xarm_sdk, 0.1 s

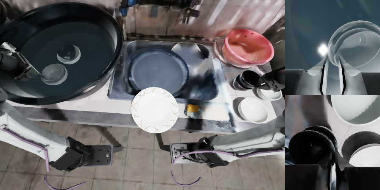R 273 -539 293, 26 -33 -91, -94 -31 -16, 5. L 342 475 282, 28 -5 -96, 62 -75 22, 19. Camera 42 4 752, 39 -2 -92, -2 -100 2
right.set_servo_cartesian([272.9, -539.2, 293.0, -170.3, -22.6, -75.6])
right.set_gripper_position(44)
left.set_servo_cartesian([341.7, 475.5, 282.4, 167.0, -10.2, 42.2])
left.set_gripper_position(187)

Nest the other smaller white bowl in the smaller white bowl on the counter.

right.set_servo_cartesian([272.9, -539.2, 293.0, -170.3, -22.6, -75.5])
right.set_gripper_position(0)
left.set_servo_cartesian([340.6, 471.9, 281.7, 166.5, -9.2, 42.3])
left.set_gripper_position(185)
